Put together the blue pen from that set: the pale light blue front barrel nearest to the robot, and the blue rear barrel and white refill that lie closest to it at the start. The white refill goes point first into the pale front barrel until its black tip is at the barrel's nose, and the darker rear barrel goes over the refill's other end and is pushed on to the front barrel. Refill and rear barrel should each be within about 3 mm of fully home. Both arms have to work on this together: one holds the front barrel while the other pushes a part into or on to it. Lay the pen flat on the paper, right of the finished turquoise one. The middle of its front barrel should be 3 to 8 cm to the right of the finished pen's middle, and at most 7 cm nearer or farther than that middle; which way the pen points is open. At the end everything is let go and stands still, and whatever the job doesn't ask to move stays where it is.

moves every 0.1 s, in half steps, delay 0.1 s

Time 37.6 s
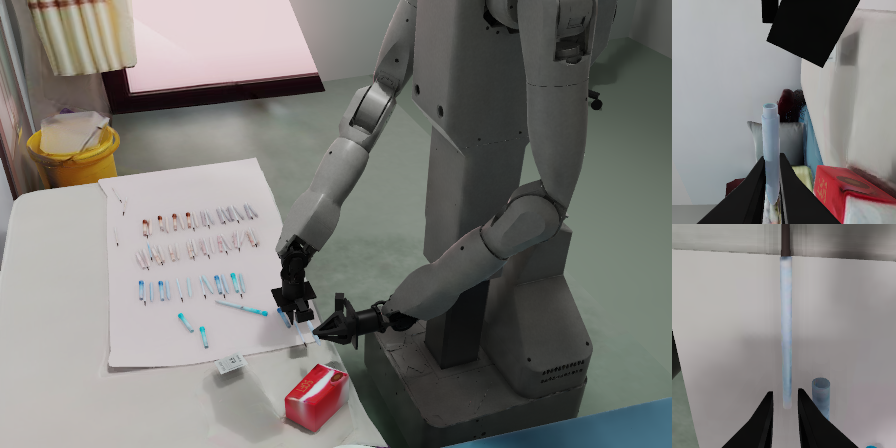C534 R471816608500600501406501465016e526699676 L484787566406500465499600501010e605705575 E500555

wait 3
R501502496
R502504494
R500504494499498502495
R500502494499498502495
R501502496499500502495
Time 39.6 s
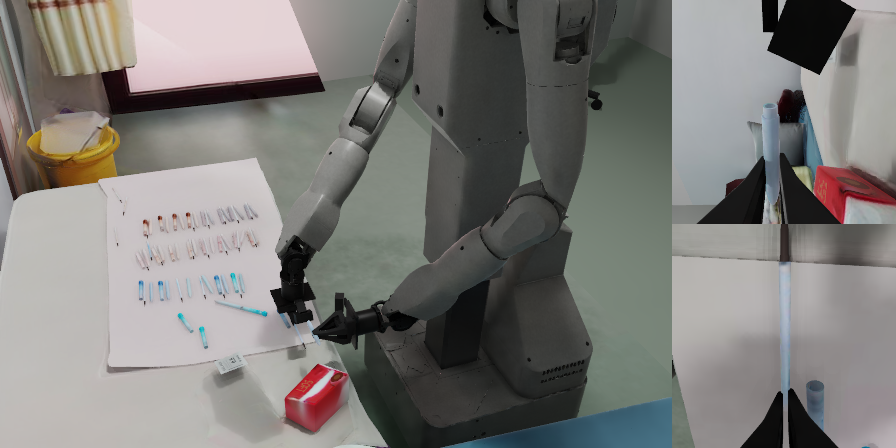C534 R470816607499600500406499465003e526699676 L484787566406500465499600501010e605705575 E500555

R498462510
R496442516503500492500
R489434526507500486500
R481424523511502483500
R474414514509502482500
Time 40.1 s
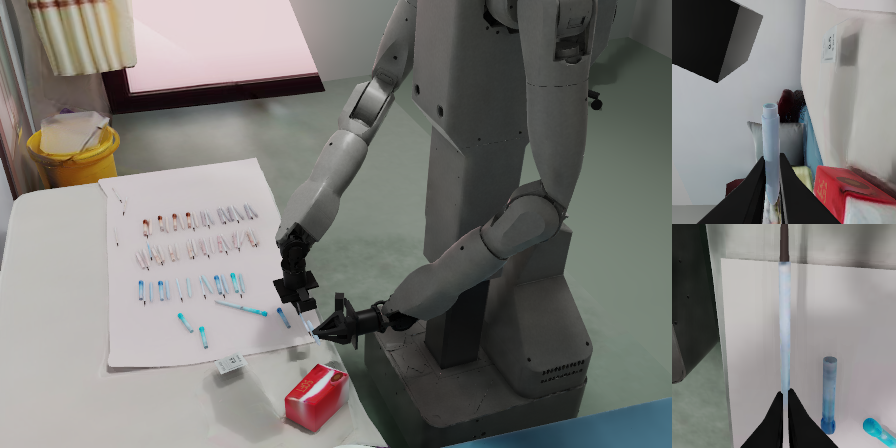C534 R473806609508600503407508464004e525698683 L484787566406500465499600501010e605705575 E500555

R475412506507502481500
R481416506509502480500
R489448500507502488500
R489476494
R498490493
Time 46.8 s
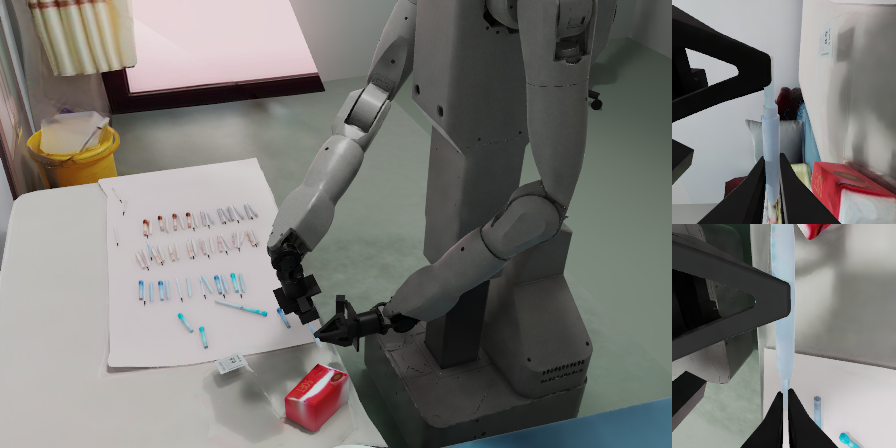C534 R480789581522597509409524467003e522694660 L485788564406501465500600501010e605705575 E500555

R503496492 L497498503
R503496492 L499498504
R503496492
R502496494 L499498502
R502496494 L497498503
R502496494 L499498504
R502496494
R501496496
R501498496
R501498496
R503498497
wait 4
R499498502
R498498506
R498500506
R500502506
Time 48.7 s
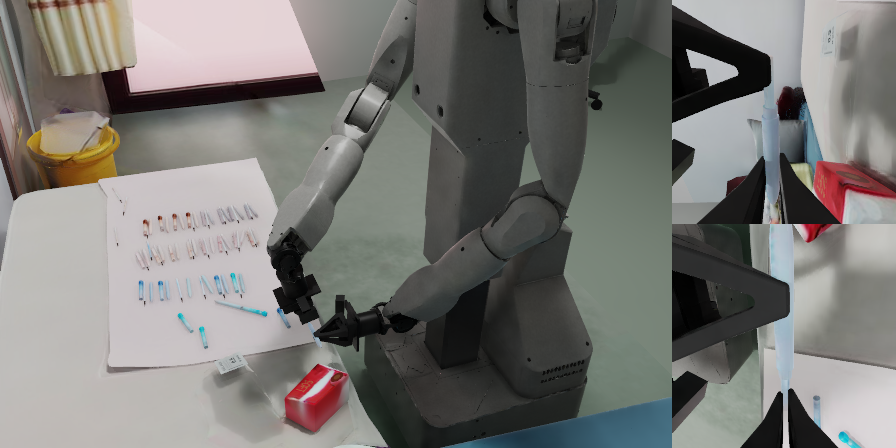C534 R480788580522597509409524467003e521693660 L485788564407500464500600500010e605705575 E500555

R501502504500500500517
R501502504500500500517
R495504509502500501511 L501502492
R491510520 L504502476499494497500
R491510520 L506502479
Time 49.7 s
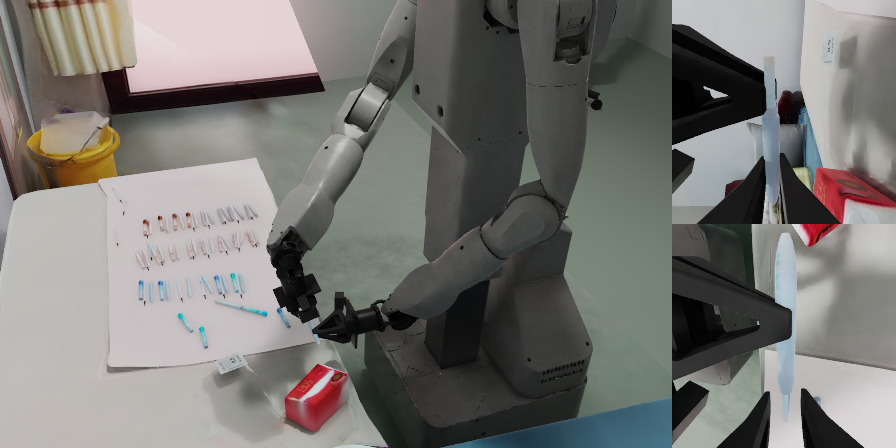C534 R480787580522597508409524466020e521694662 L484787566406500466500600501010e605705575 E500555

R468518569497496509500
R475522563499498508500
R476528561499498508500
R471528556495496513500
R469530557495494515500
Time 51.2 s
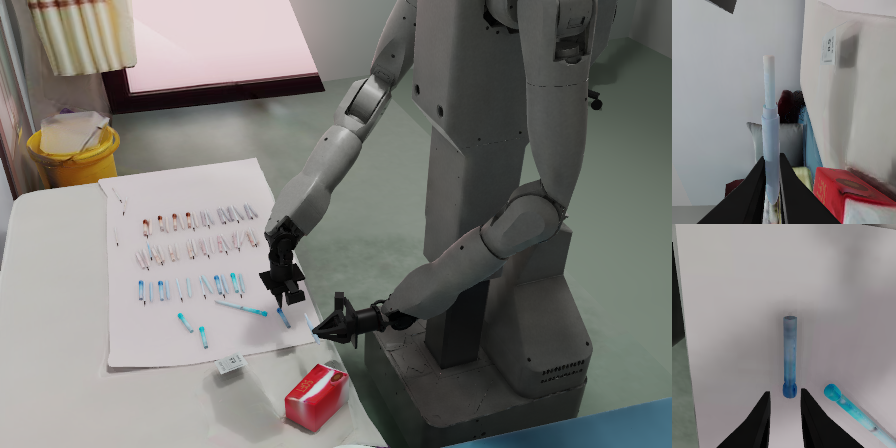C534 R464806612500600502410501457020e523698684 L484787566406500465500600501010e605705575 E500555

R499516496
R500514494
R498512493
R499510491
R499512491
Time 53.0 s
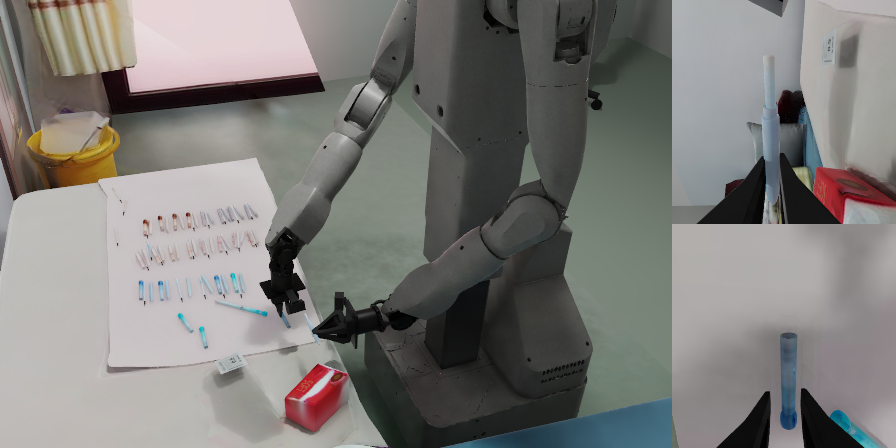C534 R463812611500600501410500457020e524698678 L484787566406500465500600501010e605705575 E500555

R499510497
R501514498
R502514501
R502512501
R503506499
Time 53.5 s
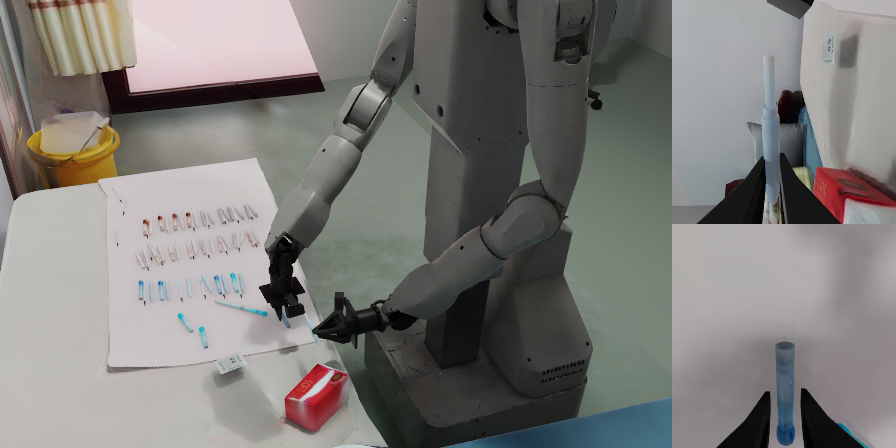C534 R463815611500600501410500457020e523697675 L484787566406500465500600501010e605705575 E500555

hold
hold
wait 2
R500500500499500502495
R500500500499500502495
R501502504500500500494
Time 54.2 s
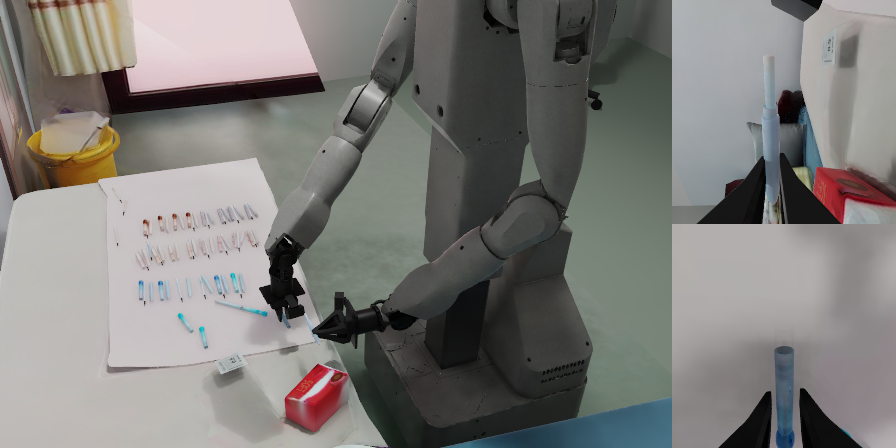C534 R463816611499600501410500457017e523697674 L484787566406500465500600501010e605705575 E500555

R499500502500500500494
R499500502500500500495
R502500501500500500495
R502500501500500500495
R499500502500500500495
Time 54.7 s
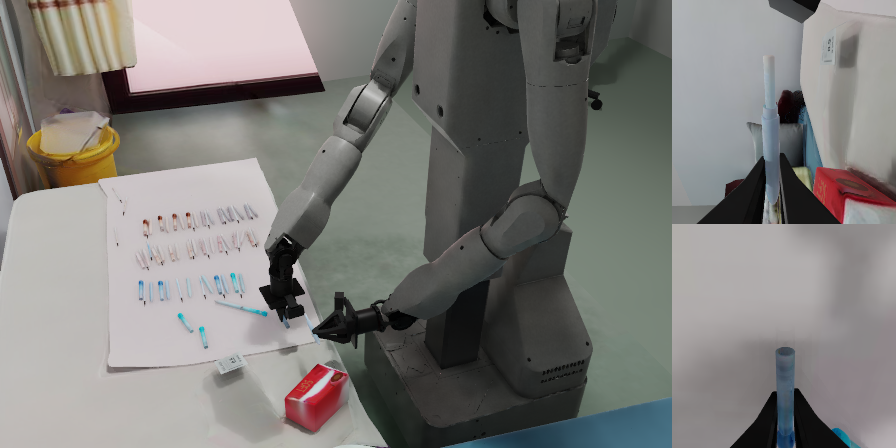C534 R463816610499600501410500457010e523697674 L484787566406500465500600501010e605705575 E500555

R499500502500500500507
hold
hold
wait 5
R500476500500500500505
R501454503
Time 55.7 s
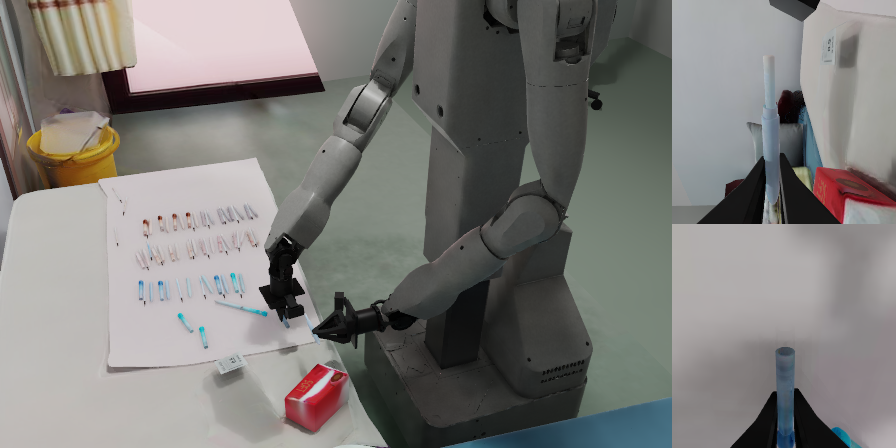C534 R463815610499600500410499457010e523697675 L484787566406500465500600501010e605705575 E500555

R501442504
R500444506
R516444491502508501500 Le505502521
R528444476502514501500 Le506502524
R525466479500510500500 L505502508
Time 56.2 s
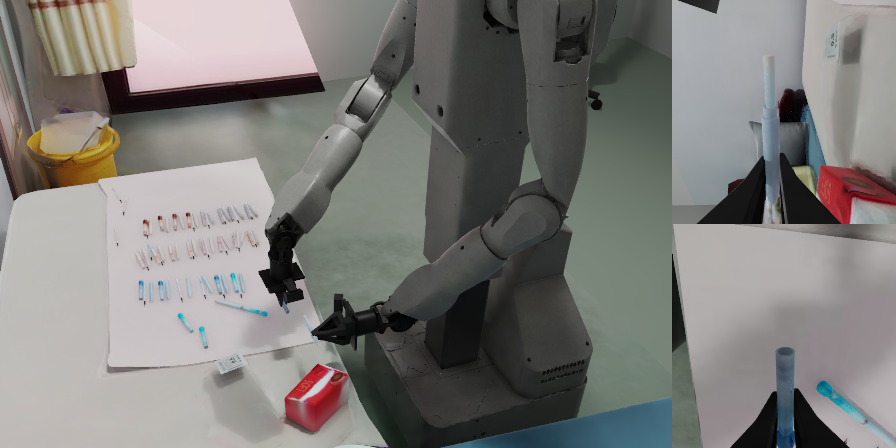C534 R464801609499600501408499461010e524698685 L484787564406499465499600500010e605705576 E500555

R527470474498508499500 L504502518
R527466478500512500500
R528466476500510500500 L498498495
R523474477500508500500 L498498495e501500522
R518480481502508501500 Le502500524
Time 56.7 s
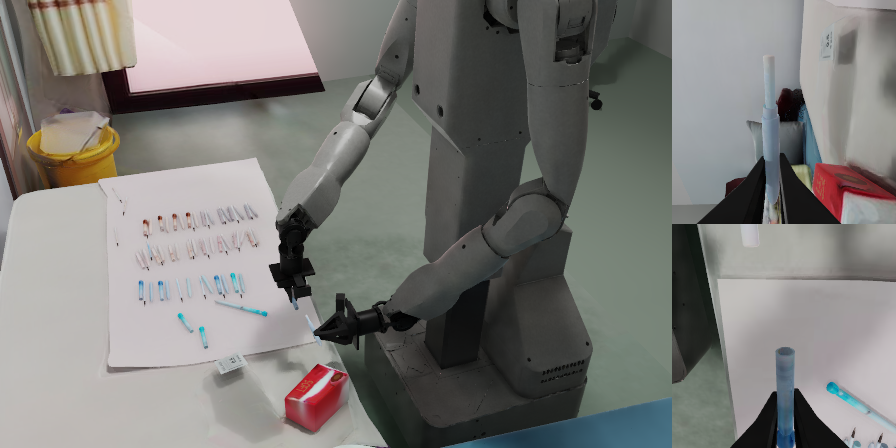C534 R471792603499600499405499469010e528700687 L485787565406500465500600500010e606705578 E500555

R515484482500506500500 L502502507
R515486482500504500500e526508486 L504502508
R513490481e526508480 L501500496
R516496478 L500500494
R518498481 L498498493
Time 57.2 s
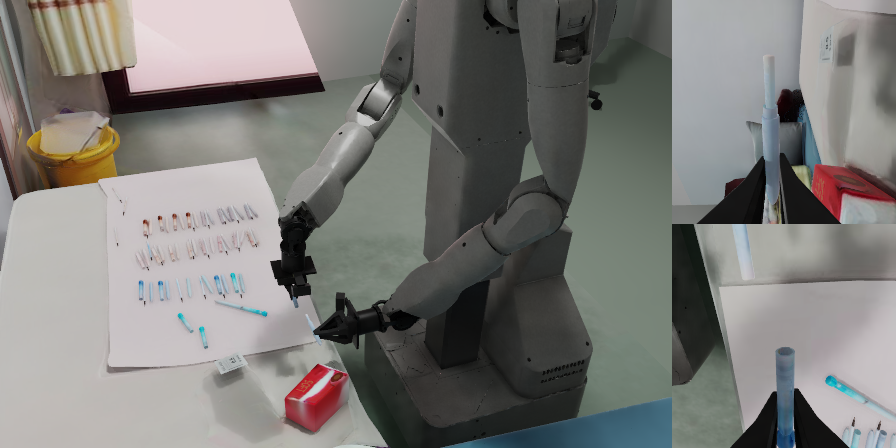C534 R472789600498600501404498473010e531701685 L485788566406500465500600501010e606706581 E500555

R510498484 Le501500522
R505498485e518504479 Le500500523
R505498485e521504478 L504502508
R510498484 L501502509
R514500490 L499500496
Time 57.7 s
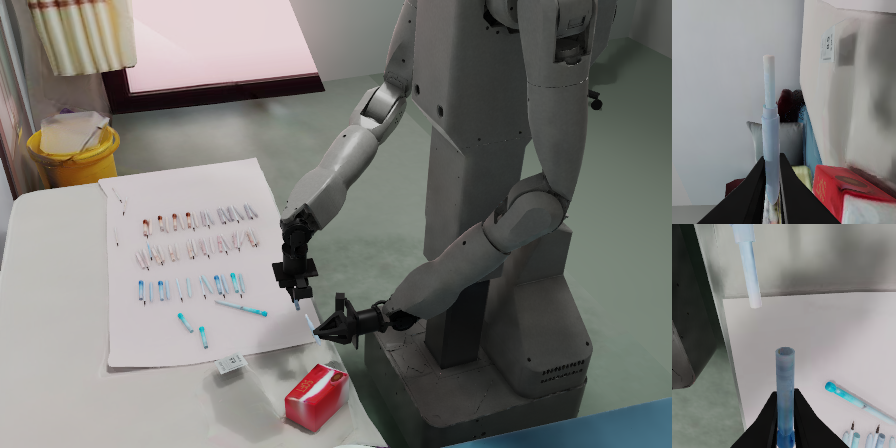C534 R473789597498600501403498474010e533701682 L485788566406500465500600501010e606706583 E500555

R506500496 L499498491
R503500497 L499496497
L499500502
hold
hold
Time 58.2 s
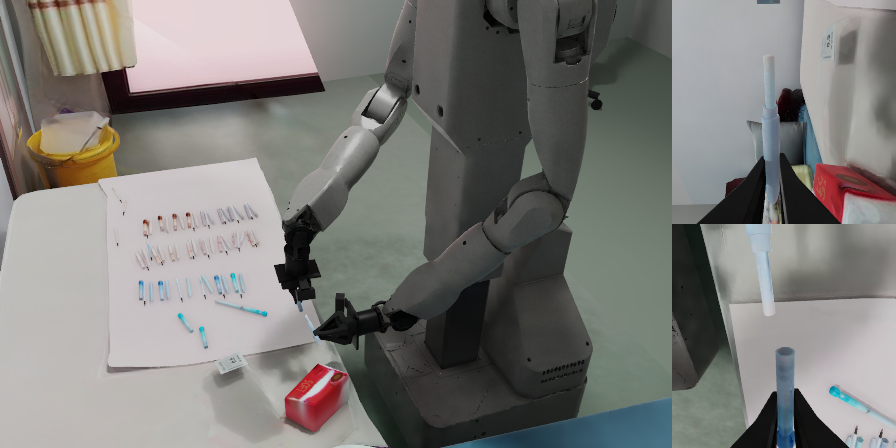C534 R474789597498600501404499474010e534702681 L485787566406500465500600501010e606706583 E500555

hold
hold
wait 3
R504500495
R505498491
R507498492
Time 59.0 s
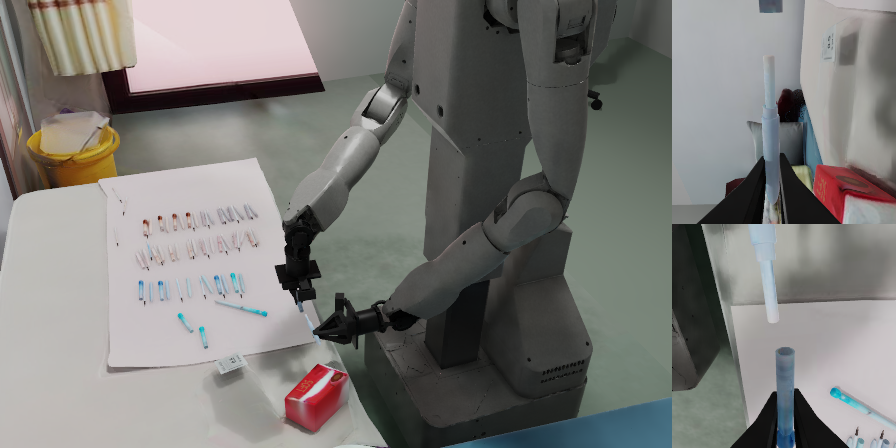C534 R475789596499600500404499473010e534702681 L485787566406500465500600501010e606706584 E500555

R507498492e518504485
R506498489e523504483
R511500487
R513502492
R504502499
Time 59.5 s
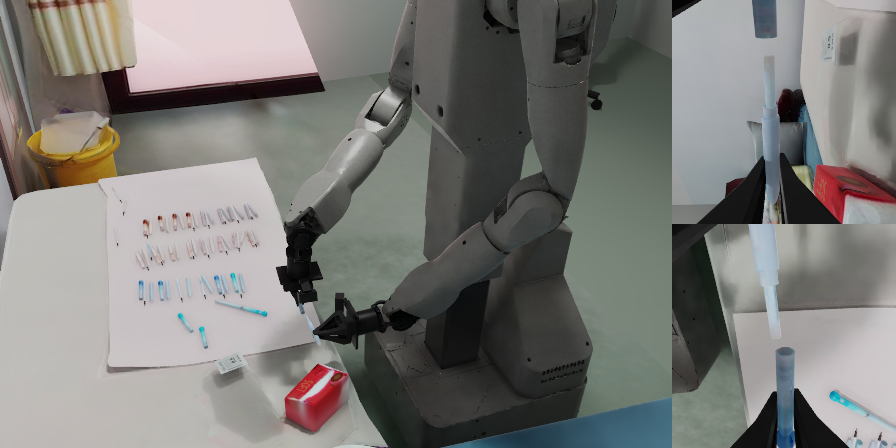C534 R476788594498600501404499474010e537702678 L485787566406500465500600501010e606706584 E500555

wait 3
R501500498
R505500491
R507500488
R506500483
R505498487e517502483
R503498492e516502487
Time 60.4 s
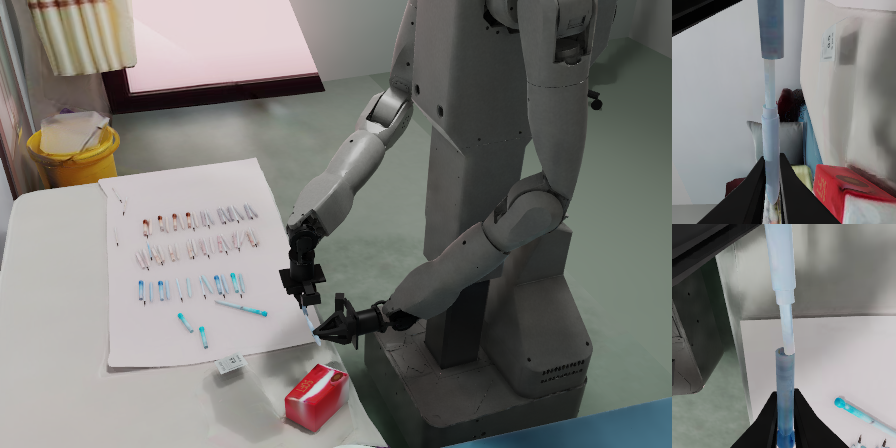C534 R477789593499600501404499473010e538702676 L485787565406500465500600501010e606706584 E500555

R505498493
R508500496
R504502499
R505500498
hold
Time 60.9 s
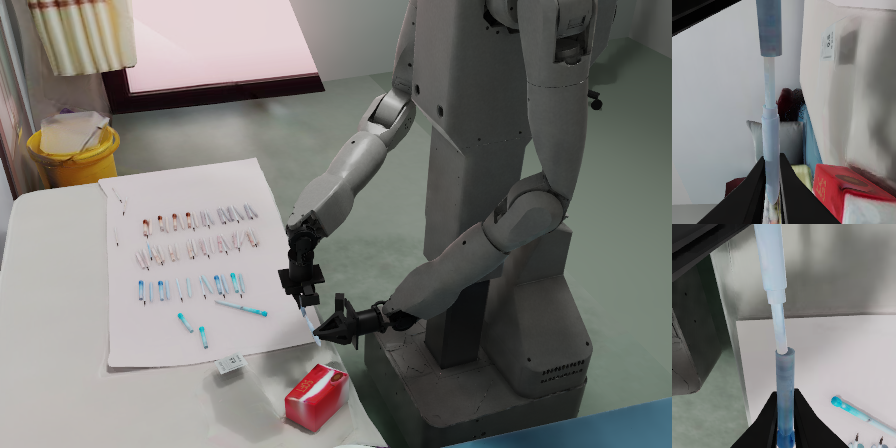C534 R477789592498600501404499474010e539702675 L485788565406500465500600501010e606706584 E500555

hold
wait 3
R501500496
R505500493
R507498488
R507498488
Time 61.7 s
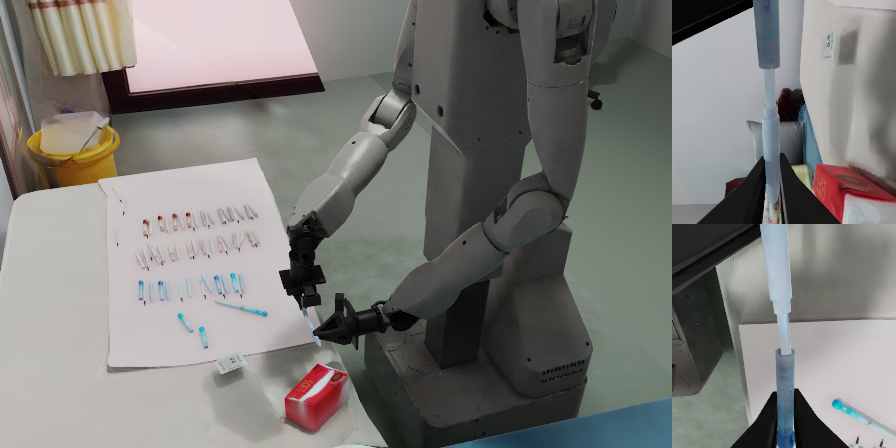C534 R478789591499600500404499473010e540702674 L485788565406500465500600501010e606706584 E500555

R506500489e517502483
R506500489e519502482
R514500486
R511500487
R506500489
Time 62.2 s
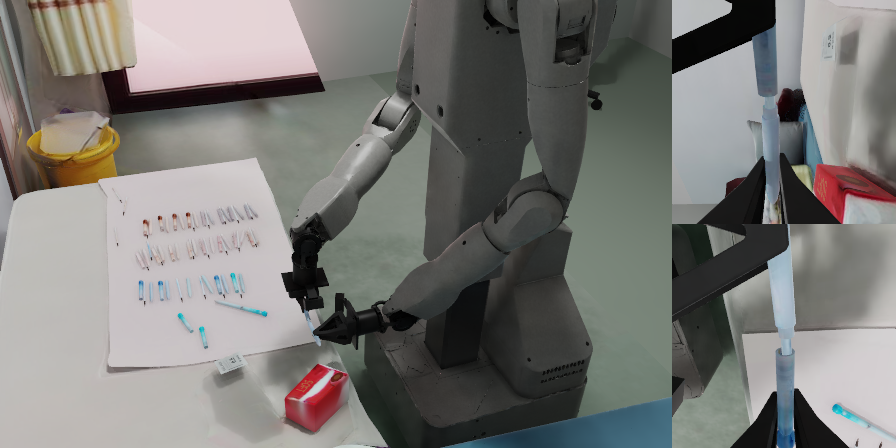C534 R479788588498600501404498474010e542702671 L485787565406500465500600501010e606706584 E500555

R507500486
R506500489
R505500493
hold
hold
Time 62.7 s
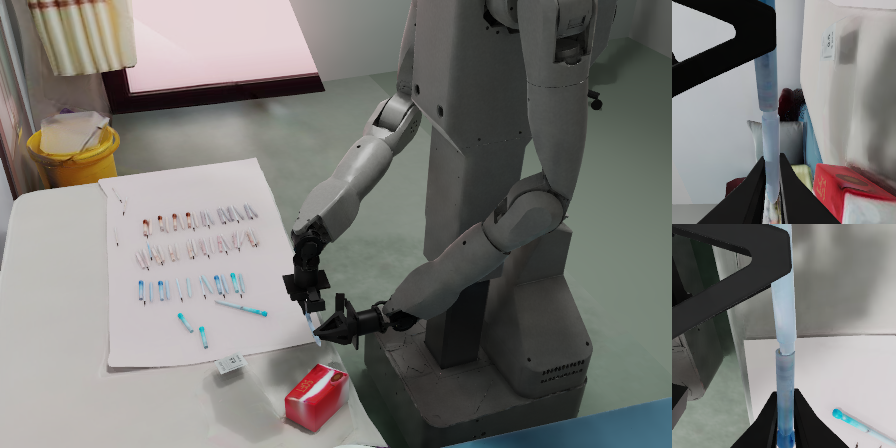C534 R480789586498600501404498473010e542702669 L485788565406500465500600501010e606706584 E500555

hold
R503498499502502501500
R503498499504504501500
R504498495
R506500489
R505498491503504499500
R505498493502506501500
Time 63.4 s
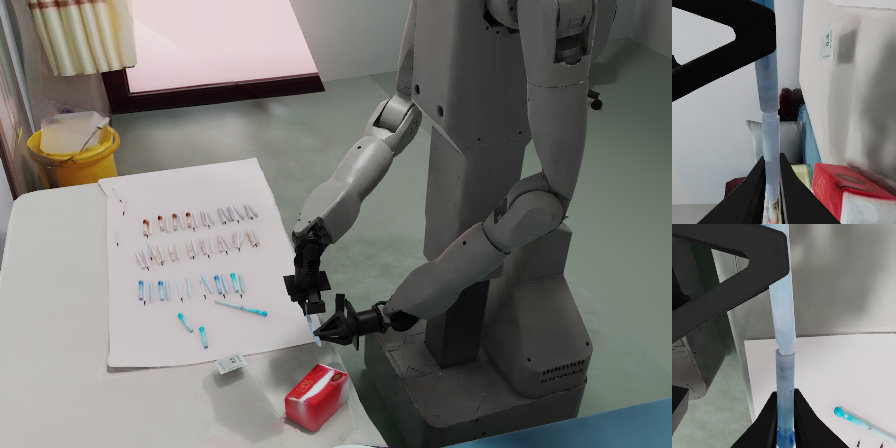C534 R480789586498600503403498475010e542702668 L485788565406500465500600501010e606706584 E500555

R505498493502506501500e518500481
R504498495504508501500e520500480
R509498493
R504498495
hold
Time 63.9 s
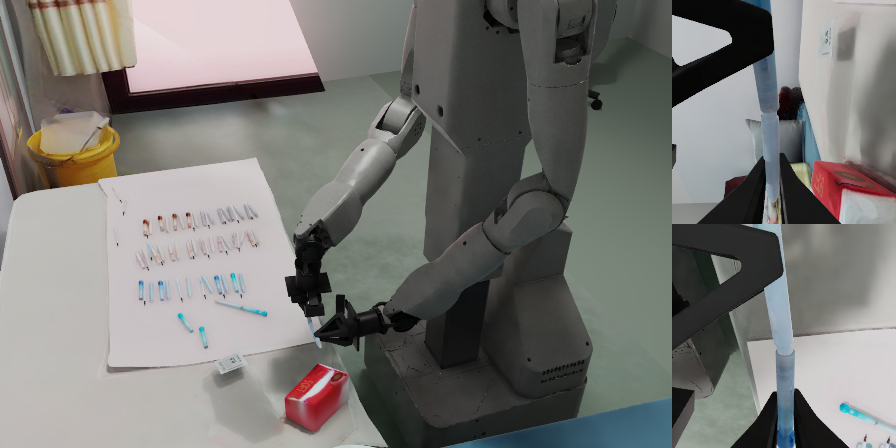C534 R481789585497600505402499479010e544702665 L485788565407501464500600501010e606706583 E500555

L499498504
hold
hold
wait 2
R500500494494494498500
R500502487491488497500
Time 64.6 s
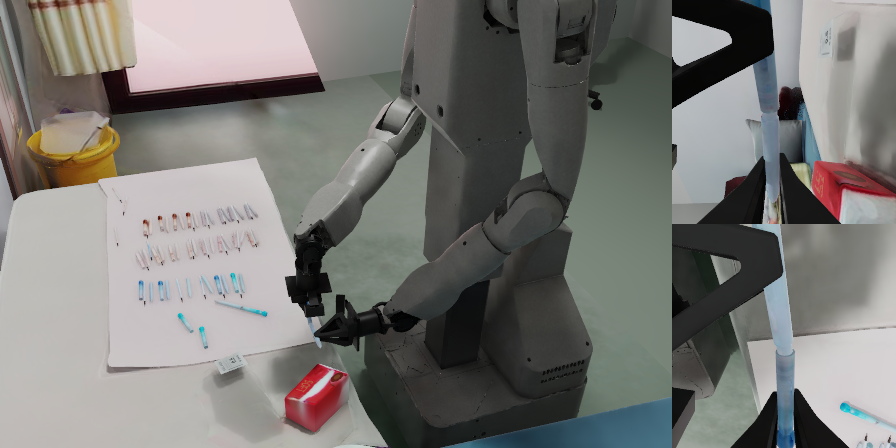C534 R481789585497600505402499480010e545702665 L485788565407501464500600500010e606706583 E500555

R503502486491486497500
R503502486492486497500
R504500489494492498500 L499498504
R505500491497496497500
R506498494 L499498504
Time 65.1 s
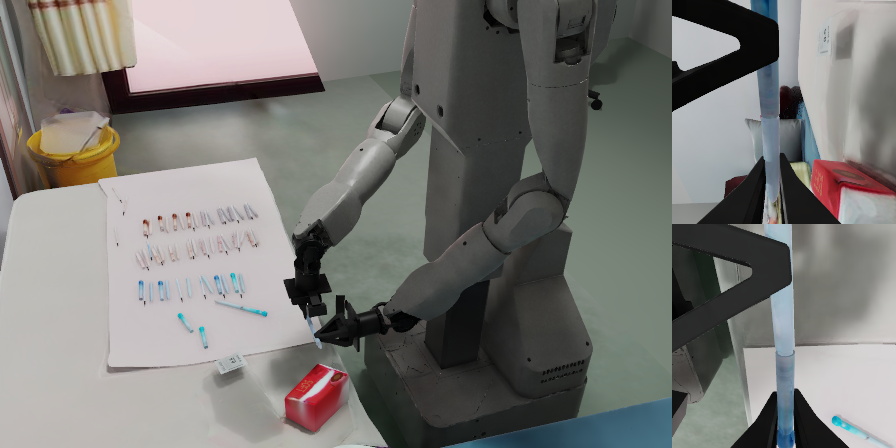C534 R480790584498600500404498472010e544702666 L485788564407501464501600500010e606706583 E500555

R506498494
R507498492
R506498494
R506500494
R506498496
R503498497
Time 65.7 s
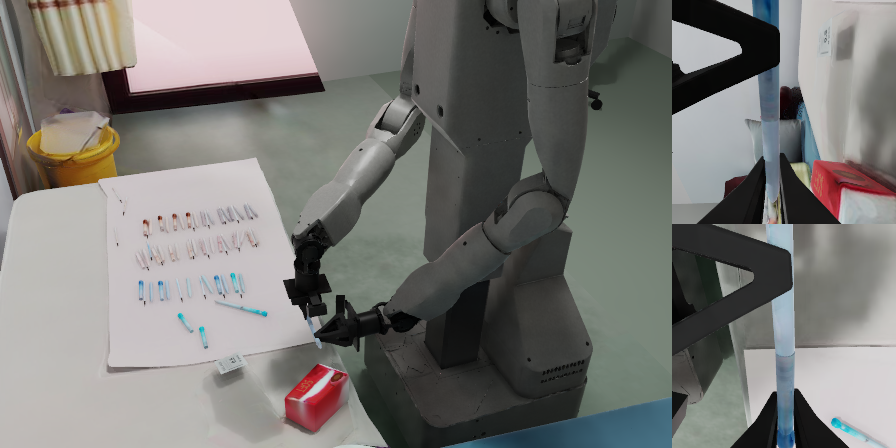C534 R481790584499600500404499472010e544702666 L485788564407501464501600501010e606706583 E500555

R503498497
R501498496
R503498497
R503498497
R503498497
R501498496
R501498496
R503498497
R503500497
R502500501
R501500504
R498498506
R499500508
R500502506 L502502501500500500521
R500502506 L500502500500500500521e500500513
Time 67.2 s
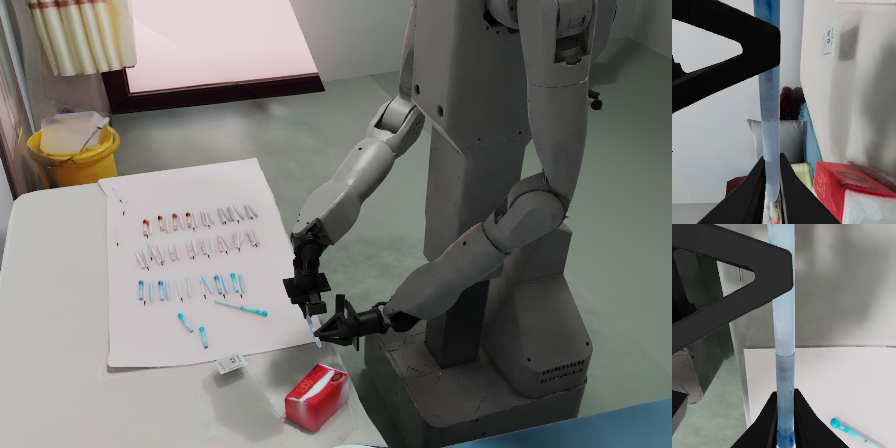C534 R481789583500600498404500471010e544702666 L485788565406500465500600500013e606706583 E500555

R490502509 L503504492501496498513e500500511
R480506520504502506500 L509506480501494498500
R478506524504504506500 L512506479
R482504519502502505500 L509504482
R491506514 L503502491
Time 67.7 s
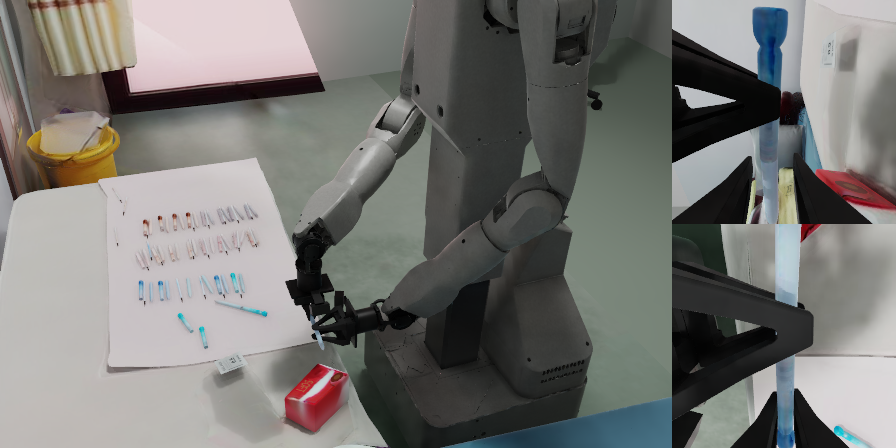C534 R482789582501600497405501470010e544702666 L484787567406500466499600501029e607706585 E500555

R495504509 L518500498
L534500500
L558498498
L569494493
L552496491e550494508
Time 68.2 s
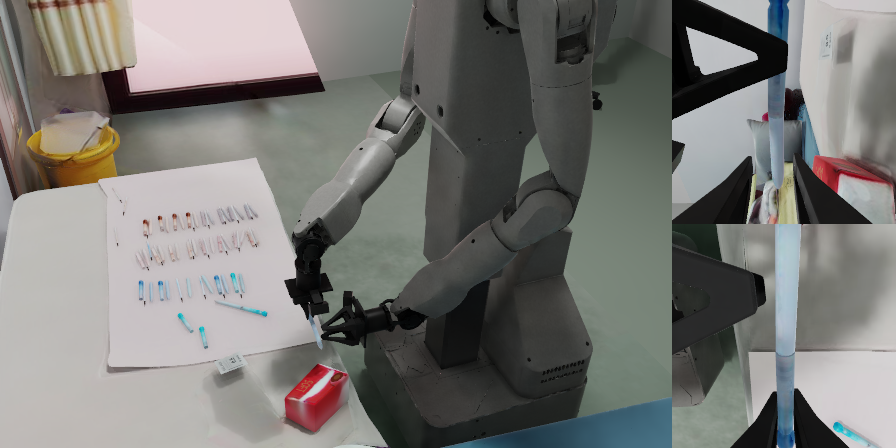C534 R482789583500600498405500470010e544702666 L491787567406500466499600502029e612705585 E500555

L539490487e543492509
L529482491
L522474499
L522482493
L523490489
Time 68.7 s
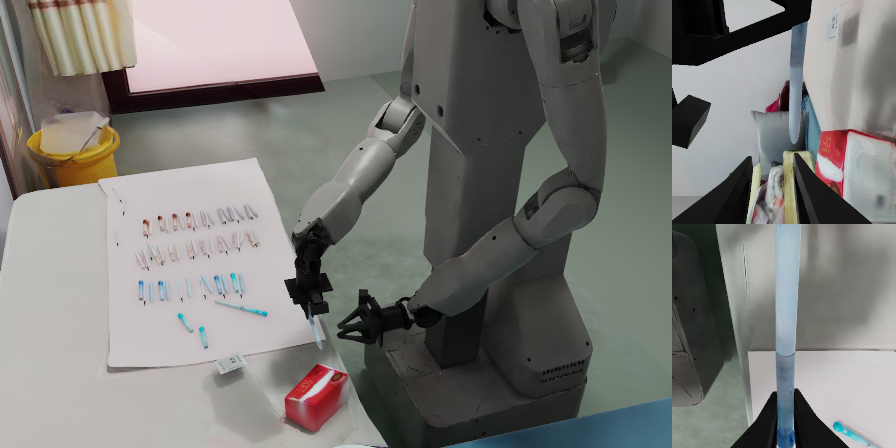C534 R482789583500600498404500470010e544702667 L500783564406500465499600501029e623703585 E500555

L519492490
L516494491e517496511
L511490493e516496514
L512492496
L511492506
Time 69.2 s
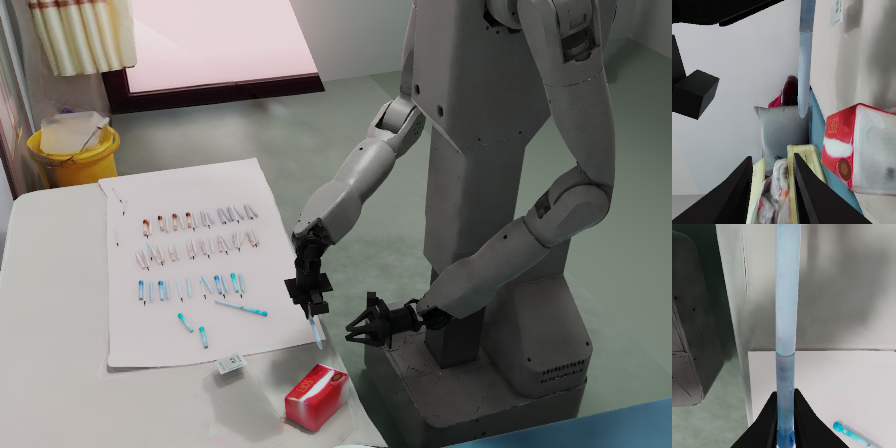C534 R482789583500600498404500470010e544702667 L504781560406500465500600500029e628702584 E500555

L507494505
L503498503
hold
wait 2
R487504525500502500500
R471510551502504501500
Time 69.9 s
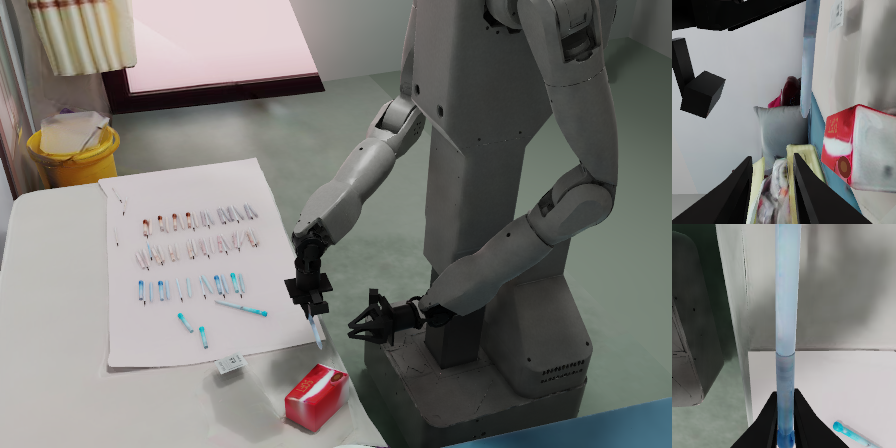C534 R481789584500600498404499470010e544702667 L505780561406500465500600501029e630702585 E500555

R473512552
R472514554503504499500
R474514554499506497500
R481510540
R476510549
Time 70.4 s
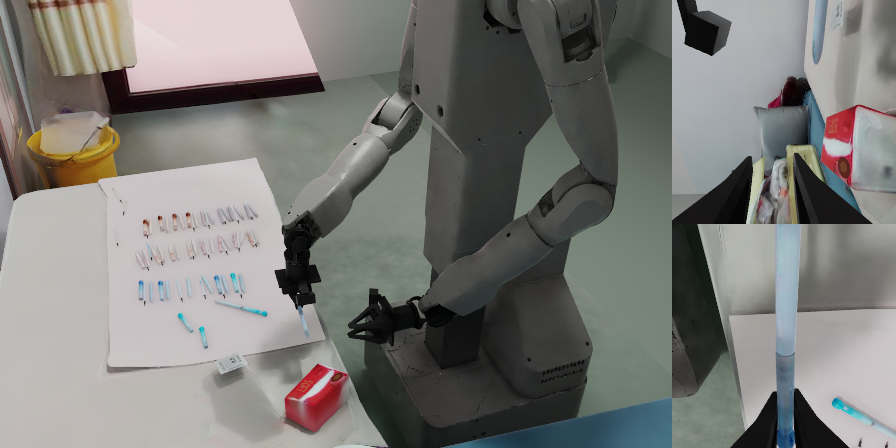C534 R474792596500600499403499475010e542703674 L505780561406500465500600501029e630702585 E500555

R471512556500504500500
R477510545
R475512551502504501500
R473512552501504498500
R481510540
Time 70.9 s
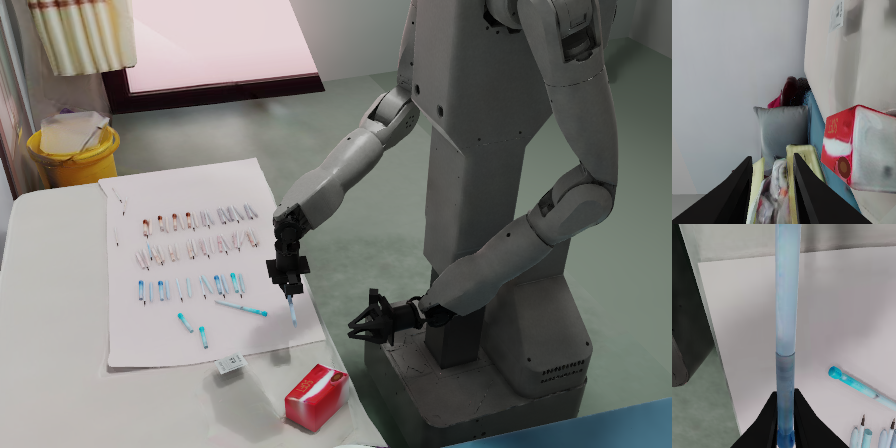C534 R467794609499600499403499478010e541703680 L505780561406500465500600501029e630702585 E500555

R474510548500504500500
R469512555
R479512546501504498500
R476512553
R472512554500504500500
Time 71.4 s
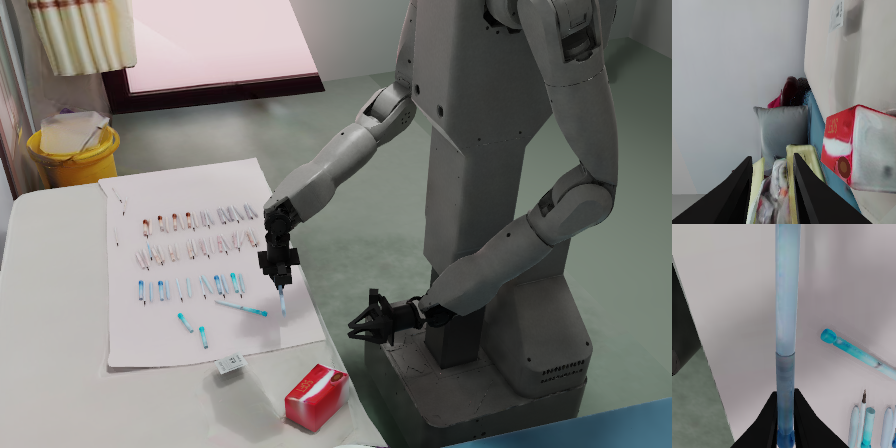C534 R460797621499600500402499481010e539703685 L505780561406500465500600501029e630702585 E500555

R477510540
R474510548500506500500
R472512554
R478510543501504498500
R473510550
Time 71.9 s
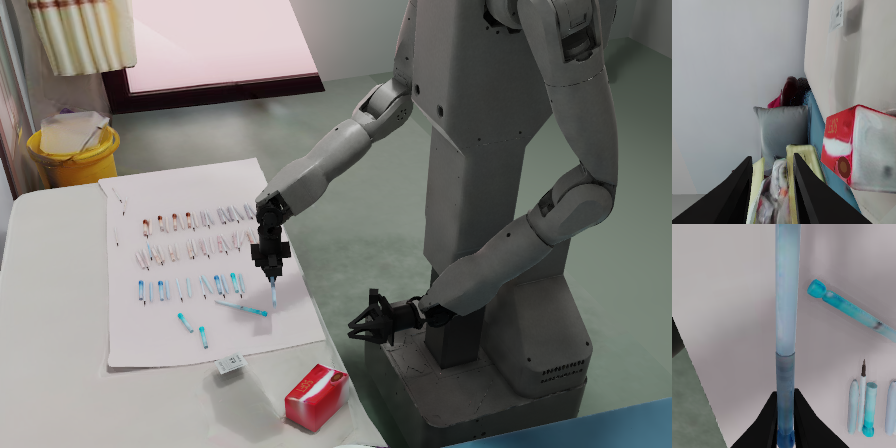C534 R454799632499600500401499484010e537702690 L505780561406500465500600501029e630702585 E500555

R470510553500504500500
R473506539
R470508549500504500500
R468510552500506500500
R475508540
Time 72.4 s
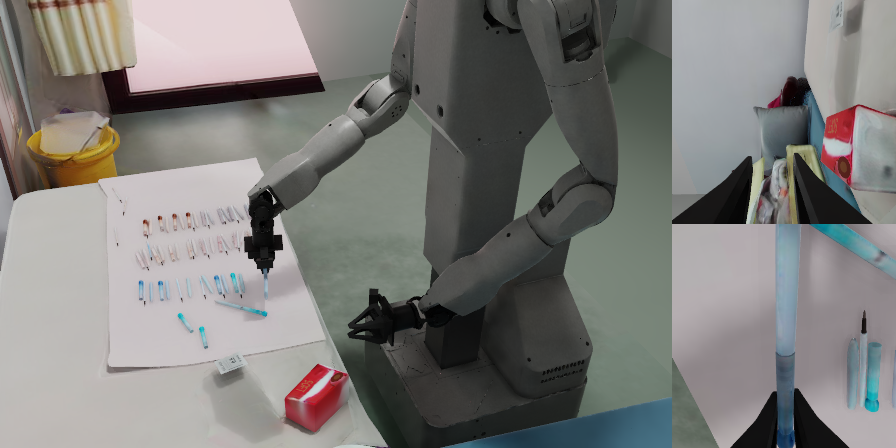C534 R448802644499600500401499488010e534701693 L505780561406500465500600501029e630702585 E500555

R470508547e477490517
R468510552498504499500
R471506545
R475516540
R480524527500502500500
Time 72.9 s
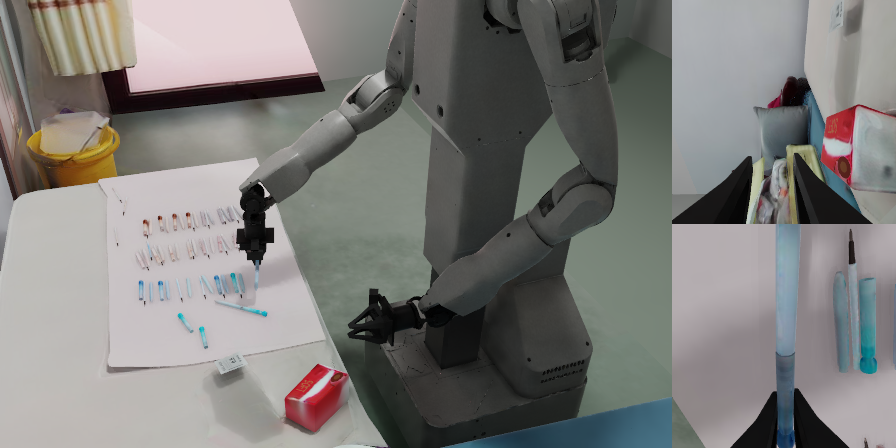C534 R441805657499600501400499491010e529700696 L505780561406500465500600501029e630702585 E500555

R488520515
R497520497
R498522489
R500522483
R501514485
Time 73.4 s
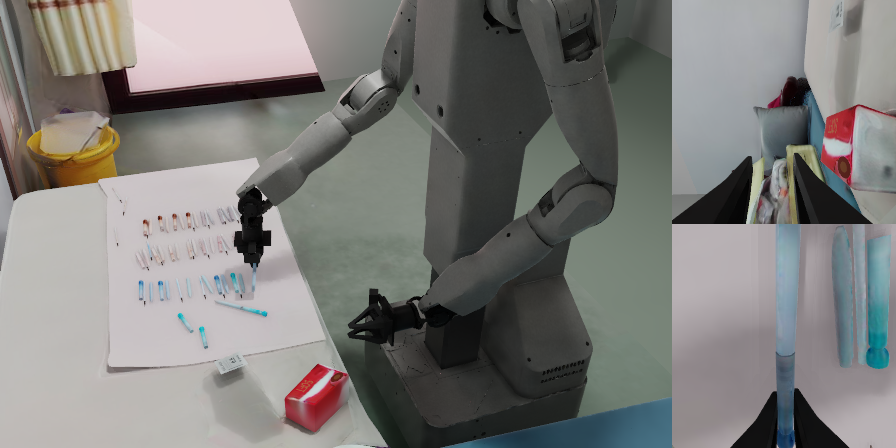C534 R439811661499600502400499492010e525699694 L505780561406500465500600501029e630702585 E500555

R501510485
R501510485
R499510485
R499508480
R500506477
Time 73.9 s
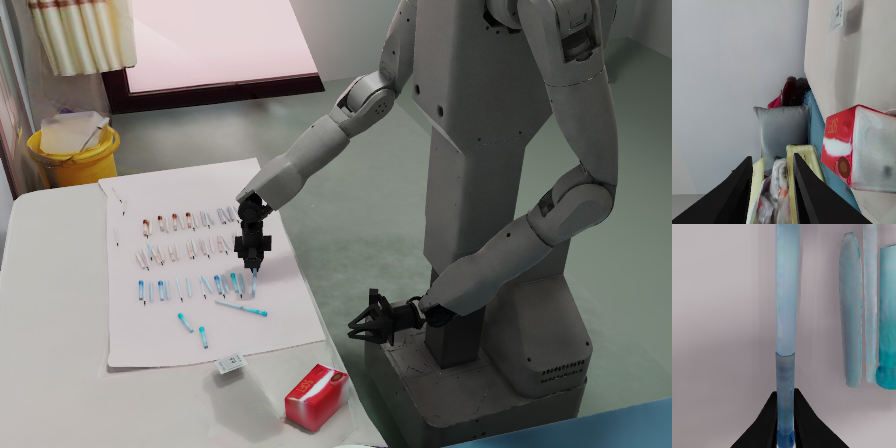C534 R439815660499600501400499492010e524698690 L505780561406500465500600501029e630702585 E500555

R501502479
R502500484
R500500489
R498500493
R499498491
